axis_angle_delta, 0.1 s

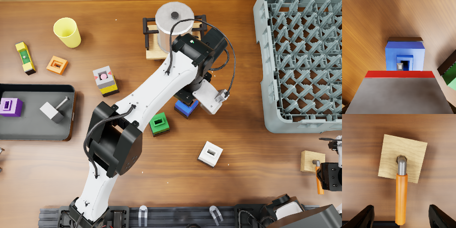R 110 -401 100, 19 1 -98, -1 -100 -1, 54. L 341 -27 121, 3 -1 -100, -77 63 -3, 52. Camera 33 24 898, 30 0 -95, -1 -100 -1

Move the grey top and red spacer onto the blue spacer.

right position: 0.0 0.0 0.0; gripper: 5.4
left position: -0.4 0.2 0.5; rotation: -0.62 -0.31 -0.72 0.6; gripper: 4.2
